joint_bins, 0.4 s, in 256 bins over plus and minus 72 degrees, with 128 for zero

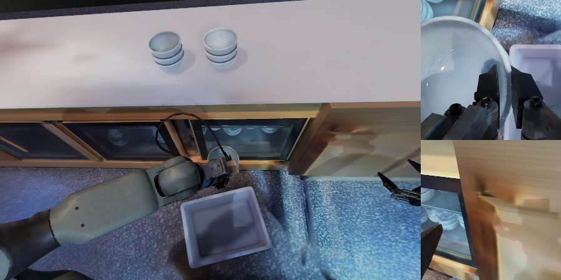R joints -118 34 109 114 69 -34 -40, 419 -450 678, 89 38 -25, 39 -92 0, 101. L joints 90 51 -75 -122 -106 40 9, 421 27 600, 37 -38 -85, -91 -34 -25, 9. Camera 151 15 1329, 48 11 -87, 5 -99 -9

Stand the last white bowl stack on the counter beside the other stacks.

128 128 128 128 128 128 128 255 109 133 136 148 137 132 164 0
